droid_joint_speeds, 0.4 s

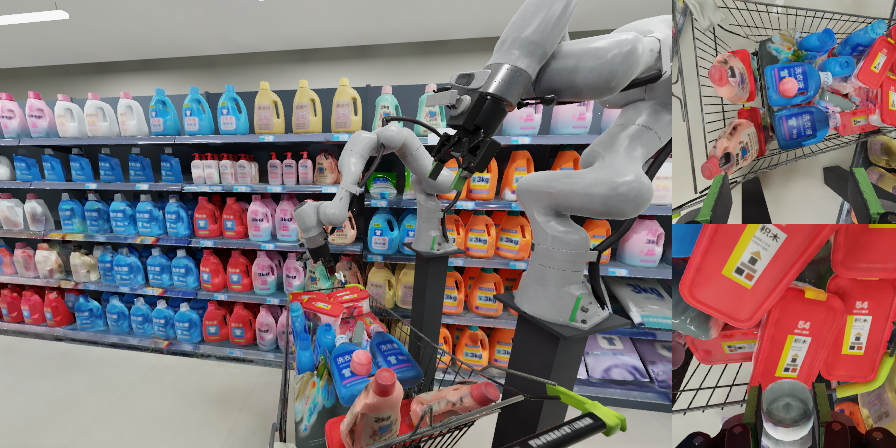R joints 1 43 6 -108 -1 128 6, 512 -203 940, -37 2 -93, 2 -100 -3, 36. L joints -2 -50 7 -155 -10 126 9, 384 269 1368, 37 -21 -90, -5 -98 20, 79. Camera 734 706 1394, -24 -94 -23, -97 25 0

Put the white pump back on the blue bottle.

[-0.27, -0.29, 0.02, -0.27, 0.77, -0.26, 0.60, 1.00, -0.46, 0.80, 0.13, 0.42, -0.66, -0.01, 0.07, 0.17]
